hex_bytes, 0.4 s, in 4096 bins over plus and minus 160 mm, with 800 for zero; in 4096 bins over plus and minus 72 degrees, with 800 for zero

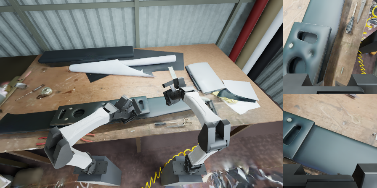R 201 704 489, -28 83 48, 87 0 50, 38. L -93 729 377, 40 85 35, 43 16 -89, 27. Camera 872, 0 77 63, 100 0 0

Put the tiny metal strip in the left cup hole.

80080080080080080073E7768FDAD273C732868A1D
